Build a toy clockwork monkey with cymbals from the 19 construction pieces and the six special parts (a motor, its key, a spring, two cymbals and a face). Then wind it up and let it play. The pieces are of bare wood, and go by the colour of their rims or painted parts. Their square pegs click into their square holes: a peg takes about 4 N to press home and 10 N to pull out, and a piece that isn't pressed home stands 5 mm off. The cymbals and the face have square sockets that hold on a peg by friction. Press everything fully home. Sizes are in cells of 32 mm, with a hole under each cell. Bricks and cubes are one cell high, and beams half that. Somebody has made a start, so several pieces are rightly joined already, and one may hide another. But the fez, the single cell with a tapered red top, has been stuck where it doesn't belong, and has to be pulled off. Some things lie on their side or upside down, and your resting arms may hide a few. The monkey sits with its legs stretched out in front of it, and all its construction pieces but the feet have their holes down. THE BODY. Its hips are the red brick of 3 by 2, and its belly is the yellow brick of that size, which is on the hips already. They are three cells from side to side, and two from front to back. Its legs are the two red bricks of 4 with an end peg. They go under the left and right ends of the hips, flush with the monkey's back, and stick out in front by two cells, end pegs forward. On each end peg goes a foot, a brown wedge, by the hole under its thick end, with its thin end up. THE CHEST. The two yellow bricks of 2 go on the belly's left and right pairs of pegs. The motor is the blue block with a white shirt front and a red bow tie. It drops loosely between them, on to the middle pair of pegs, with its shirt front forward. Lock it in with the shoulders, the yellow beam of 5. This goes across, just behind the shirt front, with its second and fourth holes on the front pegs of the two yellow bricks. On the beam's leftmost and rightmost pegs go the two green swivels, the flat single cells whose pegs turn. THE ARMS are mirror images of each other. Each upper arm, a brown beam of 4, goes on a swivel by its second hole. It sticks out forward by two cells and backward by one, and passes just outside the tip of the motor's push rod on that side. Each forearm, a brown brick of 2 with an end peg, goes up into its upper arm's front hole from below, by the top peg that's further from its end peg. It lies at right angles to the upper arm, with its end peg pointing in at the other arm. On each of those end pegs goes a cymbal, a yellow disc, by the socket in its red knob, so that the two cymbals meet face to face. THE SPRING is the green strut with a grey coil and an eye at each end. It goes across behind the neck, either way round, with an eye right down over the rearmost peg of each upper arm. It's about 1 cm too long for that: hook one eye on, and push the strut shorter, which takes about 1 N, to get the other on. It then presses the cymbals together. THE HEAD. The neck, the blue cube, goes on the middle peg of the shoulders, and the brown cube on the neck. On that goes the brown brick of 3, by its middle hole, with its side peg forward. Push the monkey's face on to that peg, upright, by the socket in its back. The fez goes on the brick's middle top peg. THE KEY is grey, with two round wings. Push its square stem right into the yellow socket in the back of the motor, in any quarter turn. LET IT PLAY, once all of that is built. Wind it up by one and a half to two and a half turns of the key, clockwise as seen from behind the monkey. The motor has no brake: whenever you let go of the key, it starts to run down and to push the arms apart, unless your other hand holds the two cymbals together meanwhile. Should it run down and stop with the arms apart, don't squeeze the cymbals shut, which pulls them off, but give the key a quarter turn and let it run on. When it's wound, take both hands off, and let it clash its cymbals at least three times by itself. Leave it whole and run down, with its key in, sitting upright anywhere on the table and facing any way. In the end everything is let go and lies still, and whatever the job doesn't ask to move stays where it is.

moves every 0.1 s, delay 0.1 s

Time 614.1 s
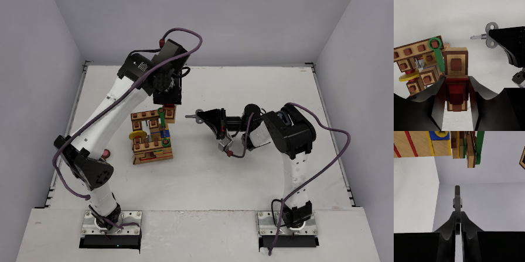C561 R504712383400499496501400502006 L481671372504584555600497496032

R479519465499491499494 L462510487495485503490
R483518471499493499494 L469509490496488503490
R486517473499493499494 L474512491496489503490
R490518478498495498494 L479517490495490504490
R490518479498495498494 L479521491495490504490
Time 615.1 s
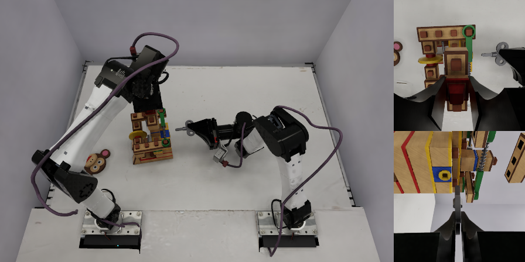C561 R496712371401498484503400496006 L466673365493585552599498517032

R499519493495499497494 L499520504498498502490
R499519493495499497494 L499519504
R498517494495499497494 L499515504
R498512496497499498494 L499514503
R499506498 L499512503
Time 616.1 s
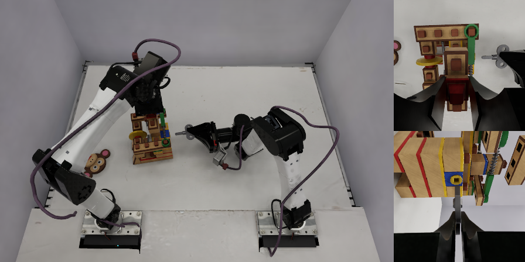C561 R495716369402500482500400500006 L466678365492586551599499517032

L499503502
L500502501
L500502501
L500502500
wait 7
L500503500
L500504500
L500504500
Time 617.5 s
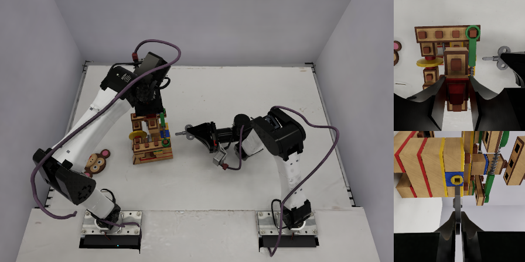C561 R495717369402500482500400501006 L466679366491585551598500518032

L500503501
L500502502
L500502503
L500501502
L501499502
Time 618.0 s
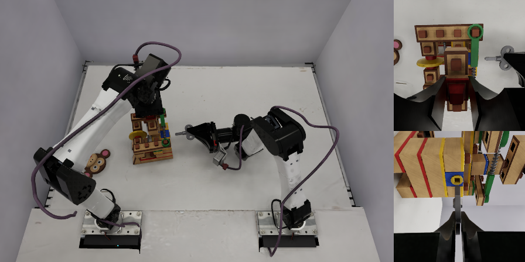C561 R495717369402500482500400501006 L465681366490586550598501518032

L501498501
L501498501
L501498501
L501498500
L501498500
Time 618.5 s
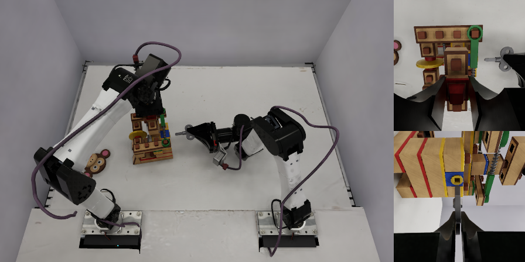C561 R495717369402500482500400501006 L465681366490586550598500518032

L500498500
L500498499
L500498499
L500498499
L500498499
L500498499
L500499500499500499490
L501501500
L501502500499501500490
L502503500
L503505501498501501490
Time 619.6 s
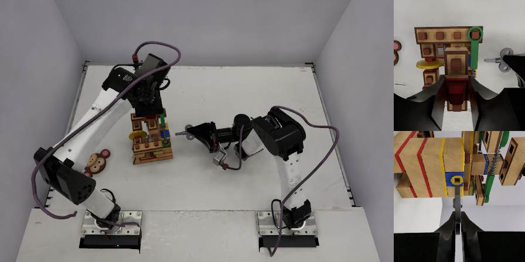C561 R495717369402500482500400501006 L465681367490586550598500519032

L503506501497501501490
L503508502497501501490
L504509502496501501490
L503509502496501501490
L503509502496501501490
L504509502496501501490
L504509502496501501490
L504509502496501501490
L503509502496501501490
L503509502497500501490
L503508501
L503508501
L503508501
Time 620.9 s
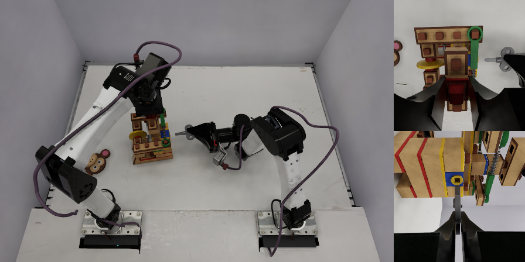C561 R495717369402500482500400501006 L465681367490586550598501518032

L503508501
L503508501
L503508501
L503508501
L503508501
L503506500499500500490
L503504498500500500490
L503503497
L503501497
L502501497
L502501496
L502502496
L502503496
L501505496
L500507496
L499509496
L499510496
L500511496
L500513496
L500512496
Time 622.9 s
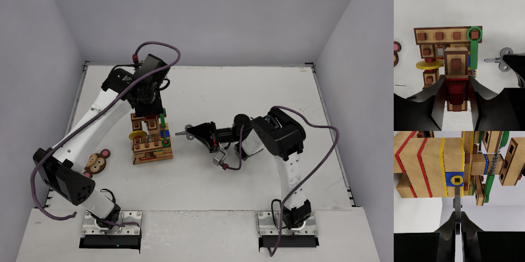C561 R495717369402500482500400501006 L465681366491585551598500518032

L500513497497499502490
L500513497497499502490
L500512497497499502490
L500513497497499502490
L500513497497499502490
L500513497497499502490
L500513497497499502490
L500512497497500502490
L500513497497500502490
L500513497497499502490
L500513497497499502490
L500513497497499502490
L500507497498500501490
L501502498500500500490
L501498497
L501494497500500499490
L500494497
L500494497
L501496497
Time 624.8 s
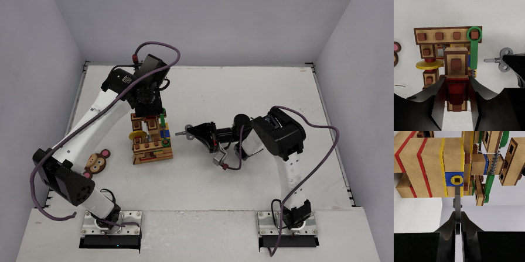C561 R495717369402500482500400500006 L465681366491585551598500518032

L502497497499500499490
L502497497
L502497497
L502497497
L501497497
L501497497
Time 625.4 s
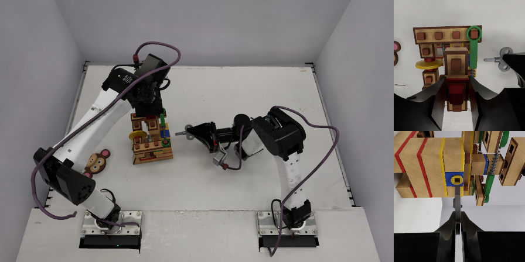C561 R495717369402500482500400500006 L465681366491586550598500517032

L500495498
L500495498
L500496498
L500497498
L499498499
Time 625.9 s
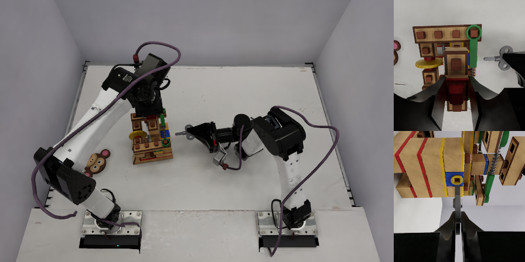C561 R495717369402500482500400500006 L465681366491586550598500517032

L499498500
L499498500
L500498500
L500498500
L499498500
L499498500
L499498500
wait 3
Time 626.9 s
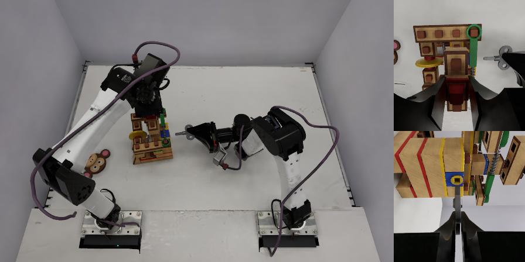C561 R495717369402500482500400500006 L465680366492586550598499518032

hold
hold
L500501501
L500501502
L501501502
L501501502
L501501502
L501501502
L501501502
L501501502
L501501502
L501501502
L501501502
L501501502
L501501502
L501501501
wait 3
L500502501
L500503501499500501490
L500503501
L500503501
L499502500
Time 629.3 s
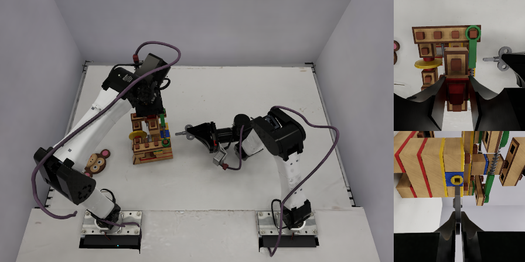C561 R495717369402500482500400500006 L466681366492586550598499518032

L499503500
L500504500499500502490
L500506501
L500507501497500502490
L499509501497500503490
L499509501497500503490
L499509499497500503490
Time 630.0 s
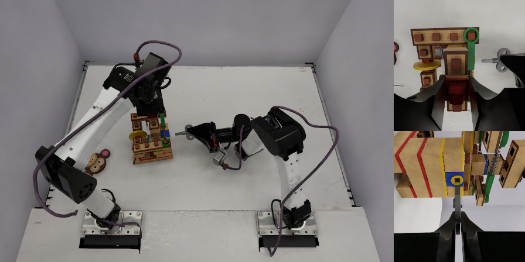C561 R495717369402500482500400500006 L466681367492586550598499518032

L498509499497500503490
L498509499497500503490
L497509499497500503490
L497509499497500503490
L498508499497500502490
L498508498497500502490
L498508498497500502490
L498508498497500502490
L499508498497500502490
L499508498497500502490
L499508498497500502490
L498508498497500502490
L498508498497500502490
L498506497498500501490
L497505496500500500490
L497504496
L497504496
L497504496
L496504495
L496504495
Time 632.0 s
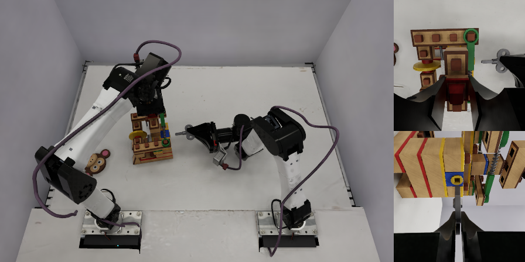C561 R495717369402500482500400500006 L466681368492585551598499518032

L496504495
L496504495
L496504495
L496504495
L496504495
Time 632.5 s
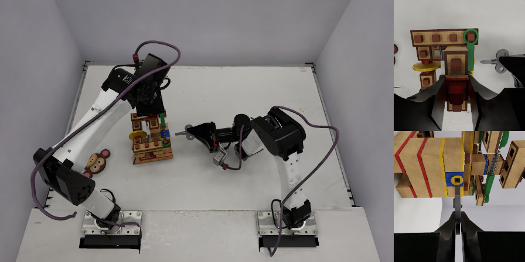C561 R495717369402500482500400500006 L466681367493585552598498518032

L496504496
L496504496497500502490
L496504496497500502490
L496504496497500502490
L496504496497500502490
L496504496
L497504496
L497504496
L497504496
L497504496
L497504496
L498501496499500501490
L499497496500500500490
L498496494499500501490
L496494493
L496494493
L496494493
L497496494498501502490
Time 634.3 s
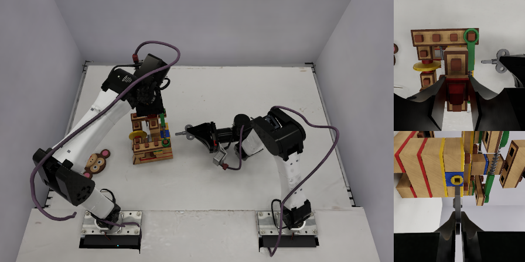C561 R495717369402500482500400500006 L466681367492585552598498518032

L498497495
L498497495
L499497496
L499497496
L499497496
L499497496
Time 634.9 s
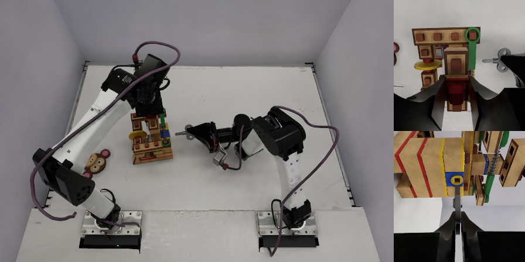C561 R495717369402500482500400500006 L465681367492585551598499518032

L499497497
L500494499
L500491498
L500491498
L500491498
L500492498
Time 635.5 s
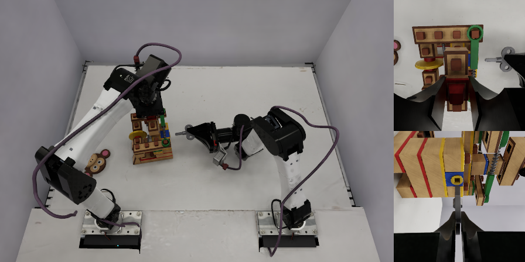C561 R495717369402500482500400500006 L465682366490586549598501518032

L500492499
L500493500
L500494500
L500495500
L500496500
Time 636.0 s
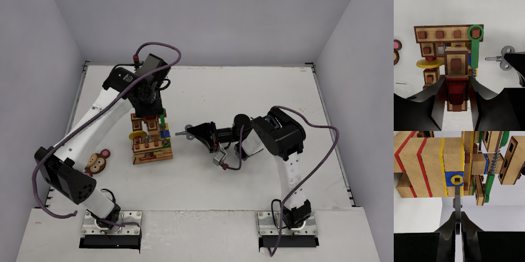C561 R495717369402500482500400500006 L465681366490586549598501518032

L500497500
L502498503
L506499509503499497490
L507499510504499497490
L507499510504499497490
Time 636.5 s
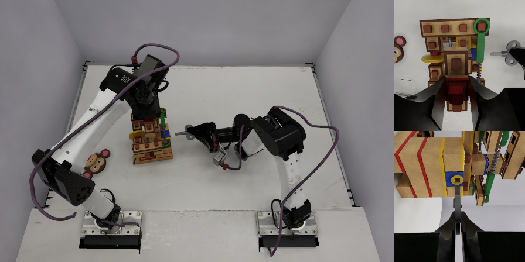C561 R495717369402500482500400500006 L463680364489587548599503517032

L507499509503499498490
L505500508502499498490
L503501505
L502501504
L502502502
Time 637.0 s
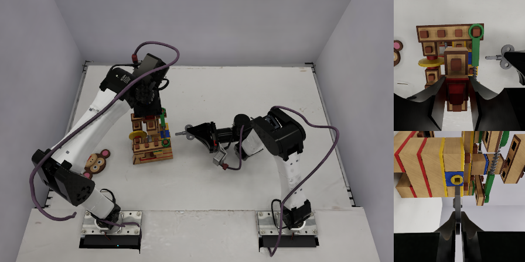C561 R495717369402500482500400500006 L465680366491586551599500517032

L501502501
L501502500
hold
hold
hold
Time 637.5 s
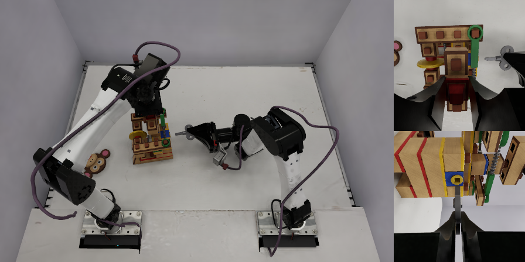C561 R495717369402500482500400500006 L465680366491586550599500517032

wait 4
L500501500
L501501500
hold
L501502500
hold
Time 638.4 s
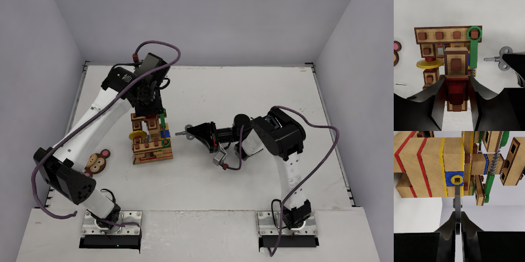C561 R495717369402500482500400500006 L465680366491586550598500517032

hold
L501502500
L501502500
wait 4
L500502499
L500502499
L500503499499500501490
L500503499
L500504499
L500504499
L500504499
L500505499
L500506498
L500508498
L500509498
L499509498
L500505498
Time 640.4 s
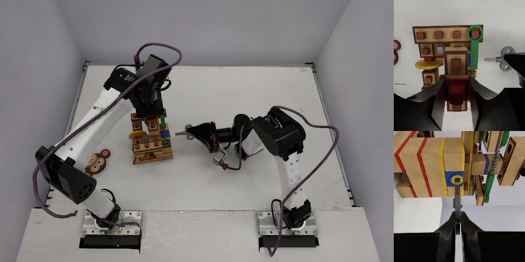C561 R495717369402500482500400500006 L465682366490587549598501518032

L500504498
L499503498
L499503498
L499503498
L499503498
L499503498
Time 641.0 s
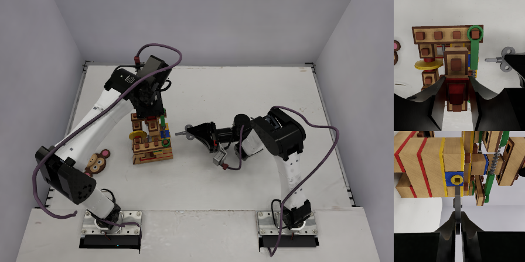C561 R495717369402500482500400500006 L465683366490586550598501518032

L500502498
L500502498
hold
hold
hold
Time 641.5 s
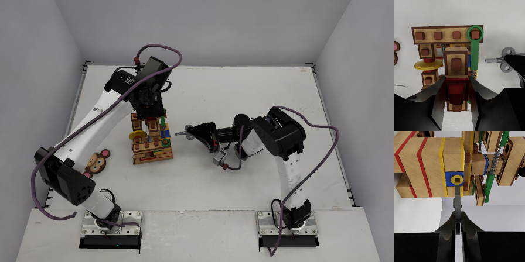C561 R495717369402500482500400500006 L465683366490586550598501518032

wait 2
R499500500 L498506497497500501490
R498500501500501500494 L497511496495500502490
R497500501 L496515494493500502490
R496500501 L496517491491501503490
R496500500 L496517491491501503490
R495500500 L496517491491501503490
R494500501 L496517491491501503490
R494500501501501499494 L496516491491501503490
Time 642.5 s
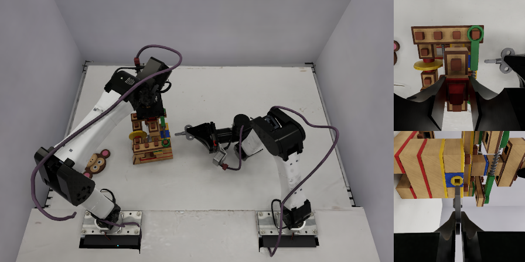C561 R495716368402500482500400500006 L465684366490586550598501518032

R493500501 L496516491491501503490
R494501501 L496514493493501503490
R494499502 L497511495494501502490
R495498502 L497509496495501502490
R495497502 L498507497496501501490
